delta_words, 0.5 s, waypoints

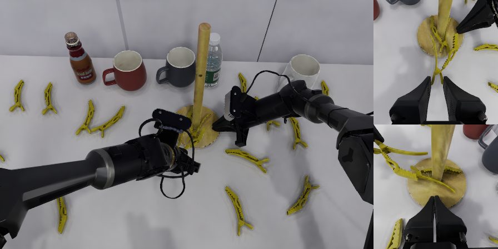R 95 672 413, -72 69 9, 9 -3 100, 0. L -18 635 307, 17 88 44, 94 -1 -35, 23. Camera 695, 2 85 53, 100 -2 0

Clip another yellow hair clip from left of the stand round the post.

R right 5 down 16 near 5 tipnear 1 tipright 1 L right 15 down 3 away 34 tipaway 0 close 23
